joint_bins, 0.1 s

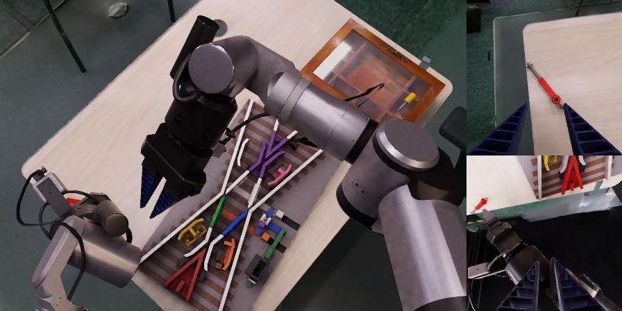R joints -68 -38 42 -59 -109 86 15, 404 -29 223, -26 63 -73, -96 -25 12, 24. L joints -49 20 -46 -75 9 74 22, 520 103 54, 59 13 -80, 21 -98 0, 52. Camera 169 -56 1024, 29 -16 -94, -48 -88 0

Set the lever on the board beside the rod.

128 128 128 128 128 128 128 61 128 126 128 131 126 127 126 133
